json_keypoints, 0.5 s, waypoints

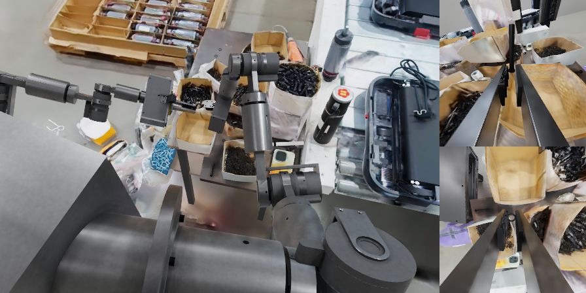R 492 -84 164, 6 18 -98, 98 16 8, 10. L 529 34 127, 37 -86 -35, -93 -31 -22, 9. Camera -103 -368 1079, 48 22 -85, 42 -91 -1
{"right": {"points": [485.7, -105.6, 282.1, 477.4, -86.4, 162.9, 507.3, -81.6, 165.5]}, "left": {"points": [485.2, 137.6, 168.6, 516.1, 29.9, 123.3, 542.9, 38.8, 129.7]}}

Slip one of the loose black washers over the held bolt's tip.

{"right": {"points": [516.6, -46.6, 301.2, 515.2, 3.0, 191.2, 539.9, 2.0, 193.2]}, "left": {"points": [485.0, 138.2, 168.8, 517.8, 31.1, 124.0, 540.6, 38.6, 129.4]}}
